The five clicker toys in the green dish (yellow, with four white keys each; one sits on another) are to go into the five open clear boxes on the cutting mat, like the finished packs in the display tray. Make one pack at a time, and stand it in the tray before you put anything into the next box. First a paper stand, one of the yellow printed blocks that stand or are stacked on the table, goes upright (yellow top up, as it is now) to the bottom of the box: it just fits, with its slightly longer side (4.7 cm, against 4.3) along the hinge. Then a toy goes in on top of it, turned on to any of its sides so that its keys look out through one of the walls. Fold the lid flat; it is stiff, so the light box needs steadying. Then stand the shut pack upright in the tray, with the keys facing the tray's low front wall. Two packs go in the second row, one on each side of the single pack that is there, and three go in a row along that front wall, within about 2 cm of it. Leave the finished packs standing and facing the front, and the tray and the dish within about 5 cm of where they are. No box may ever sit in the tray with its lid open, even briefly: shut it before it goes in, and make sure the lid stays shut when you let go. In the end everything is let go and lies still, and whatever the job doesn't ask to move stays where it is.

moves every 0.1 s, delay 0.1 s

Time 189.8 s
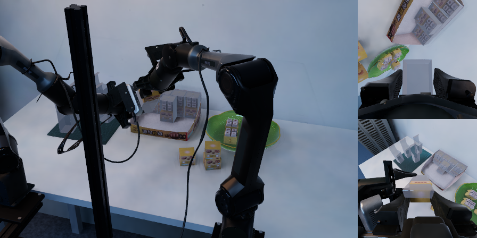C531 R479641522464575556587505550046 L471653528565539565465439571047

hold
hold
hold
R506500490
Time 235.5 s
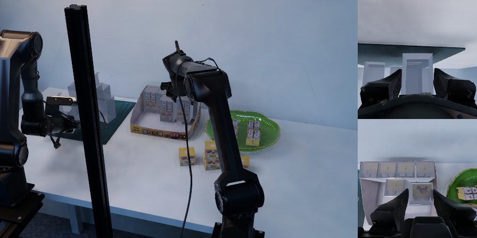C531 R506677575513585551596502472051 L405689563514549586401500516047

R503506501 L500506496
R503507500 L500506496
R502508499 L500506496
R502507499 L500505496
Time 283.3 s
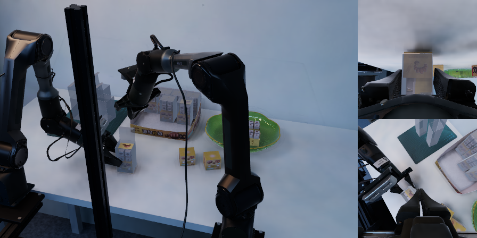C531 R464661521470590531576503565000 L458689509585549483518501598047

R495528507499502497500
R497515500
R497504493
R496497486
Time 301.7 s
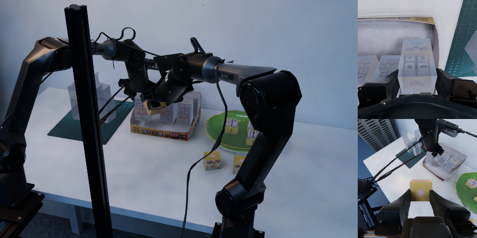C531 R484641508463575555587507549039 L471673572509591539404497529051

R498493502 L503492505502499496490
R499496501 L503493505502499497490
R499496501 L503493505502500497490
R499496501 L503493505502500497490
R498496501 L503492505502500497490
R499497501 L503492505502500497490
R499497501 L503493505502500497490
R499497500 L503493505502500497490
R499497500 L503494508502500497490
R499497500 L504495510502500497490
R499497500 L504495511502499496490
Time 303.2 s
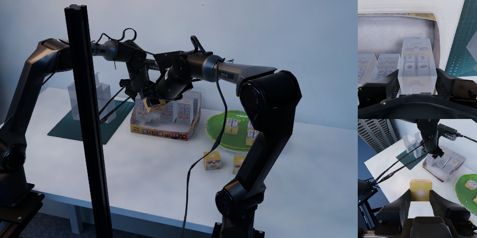C531 R484640508462574556587507549039 L472674574509591540404497529051

R499497500 L503496513501500497490
R499497500 L502496512501499497490
R499497501 L502496511501499497490
R499497501 L502496511501499497490
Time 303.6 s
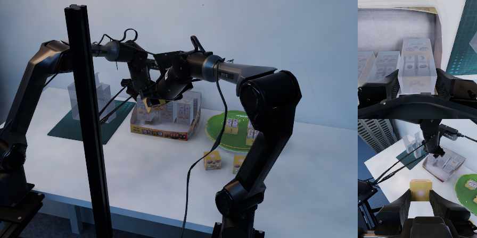C531 R484640508462574556587507549039 L473675576510591540405497530051

R499497500 L502496510501499497490
R499497500 L502496511501499497490
R499497501 L502496512501499497490
R499497501 L501496511501499497490
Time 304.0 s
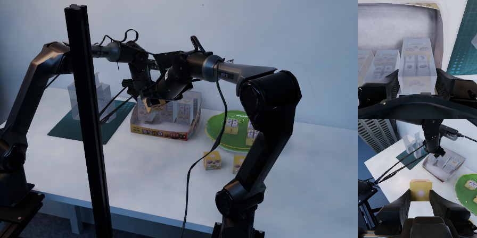C531 R484640508462574556587507549039 L473676578510591540404497529051

R499497500 L501496511
R499497500 L502496511
R499497500 L502495511
R499497500 L502496511
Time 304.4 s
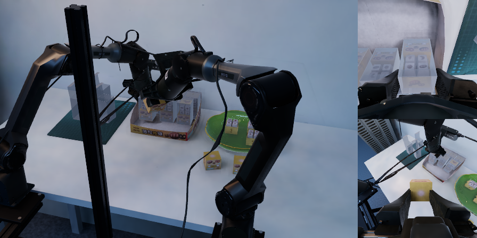C531 R484640508462574556587507549039 L474677580510591540404498529051

R499497501 L501496512
R499497501 L501496511
R499497500 L501496511
R499497500 L502496512
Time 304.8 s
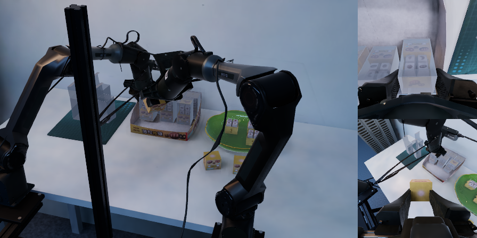C531 R484640508462574556587507549039 L474679582510591540404498529051

R499497500 L502495511
R499497501 L501497510
R499497501 L501498509
R499497500 L501498508
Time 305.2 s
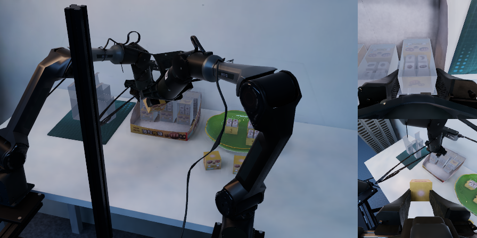C531 R484640508462574556587507549039 L474680584510591540404498529051

R499497500 L501498508502500497490
R499497501 L502500508502500497490
R499497501 L502500507502500497490
R499497500 L501503507501500497490
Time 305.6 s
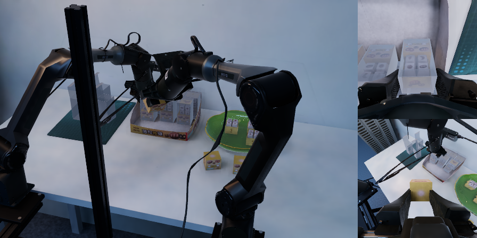C531 R484640508462574556587507549039 L475681585510591540404498529051

R499497500 L501506506501499497490
R499497500 L501506506
R499497500 L500500500500500500490
R499497501 L500500500
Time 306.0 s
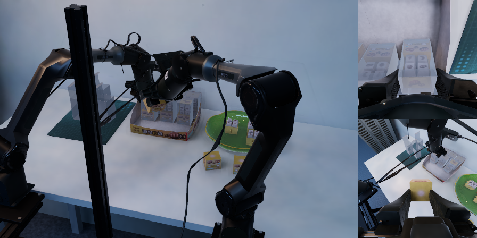C531 R484640508462574556587507549039 L475681585511591541404498529051

R499498500
R499498500 L498500501
R499498500 L498501501
R499498500 L498501501
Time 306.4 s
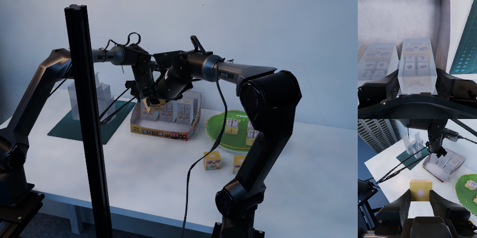C531 R484640508462574556587507549039 L475681585511591540404498529051

R500498500 L498500501500500500514
R500498501 L498500501500500500509
R500498500 L499500501
R499498500 L499499502
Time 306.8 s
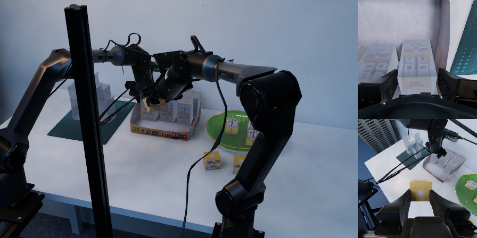C531 R484640508462574556587507549039 L475681585510591540404498529060

R499498500 L499498502
R499498500 L500497502
R499498500 L498486497
R500498500 L497475492
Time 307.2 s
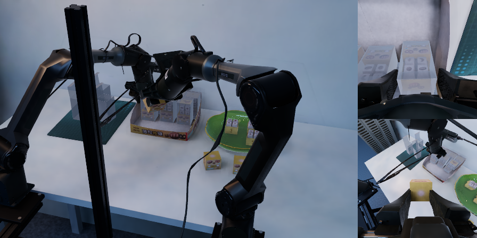C531 R484640508462574556587507549039 L475682585510591540404497529060

L491470484503503498509
R499498500 L487467479505506496509
R499498500 L482477477508510493505
R500498500 L480488478511513491500
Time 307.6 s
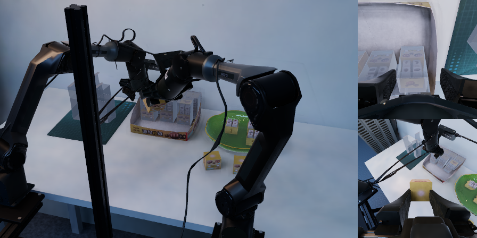C531 R484640508462574556587507549039 L470676578510591539405497532068

R500498501 L479495479513513489500
R500498500 L476496481514512488500
R499498500 L476494482515510487500
R499498500 L476493482516509487500
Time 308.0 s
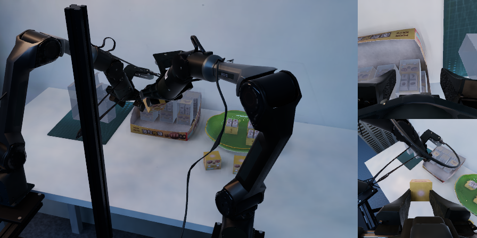C531 R484640508462574556587507549039 L461678568524586545412500547068

R499498500 L475493484517507486500
R499498500 L472494486518506486500
R500498500 L470495491519503486500
L468495494519502486500
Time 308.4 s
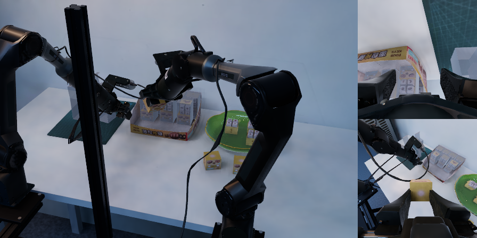C531 R484640508462574556587507549039 L451680560538575554416503555068

L466495501520498487500
R499498500 L465495507519496488500
R499498500 L476493510515496492500
L478495513513495494500
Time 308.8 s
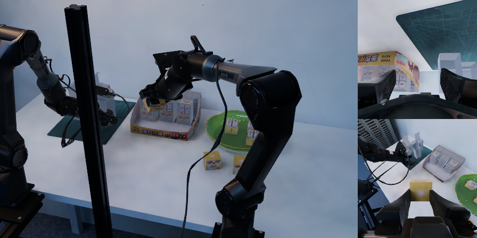C531 R484640508462574556587507549039 L440682558546560565417503556068

L479497515511494495500
L477499515510493495500
L481498513509494496500
L484496512508495497500
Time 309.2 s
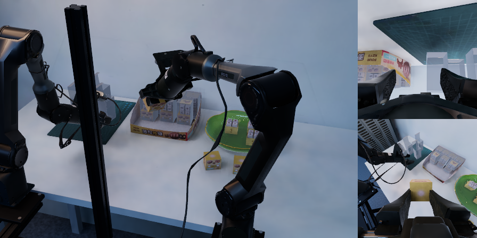C531 R484639508462573557587507549039 L435683561546552572415502553068

L486496512507495497500
L487496511506495497500
L488496510506496498500
L488496510506496498500
